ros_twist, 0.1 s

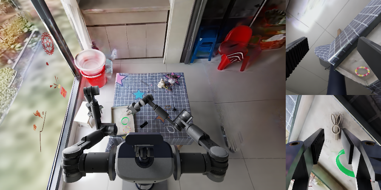R 536 153 44, 19 43 -89, -62 -64 -44, 29. L 446 413 159, -9 -1 -100, 66 -75 -5, 74. Camera -157 -2 1401, 55 1 -84, 0 -100 -1

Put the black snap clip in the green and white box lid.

right_twist: {linear: {x: -0.026, y: -0.049, z: 0.112}, angular: {x: -0.15, y: 0.04, z: 0.00}}
right_gripper: {position: 0.045}
left_twist: {linear: {x: 0.000, y: 0.000, z: 0.000}, angular: {x: 0.00, y: 0.00, z: 0.00}}
left_gripper: {position: 0.073}
